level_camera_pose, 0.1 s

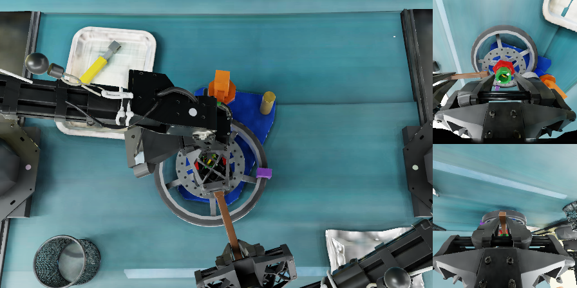R 29 687 11, -15 86 49, -96 -1 -27, 13. L -17 664 166, 0 100 0, -19 0 98, 51. Camera 775, -1 96 28, 100 1 0
R507672253485586549404499473013 L496666291500600500481500598051

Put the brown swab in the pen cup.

R507669252485586549404499473000 L496661291501600500481500598052
